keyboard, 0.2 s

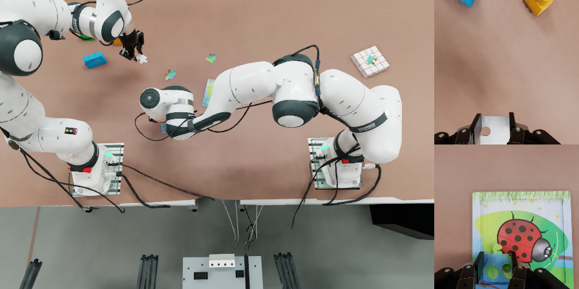R -230 1140 466, -2 98 19, 99 0 10, 39. L -366 1041 741, 0 100 0, 52 0 85, 39. Camera 1165, -1 96 30, 100 1 0

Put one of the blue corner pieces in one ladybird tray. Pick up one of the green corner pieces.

R> x11 L> x9
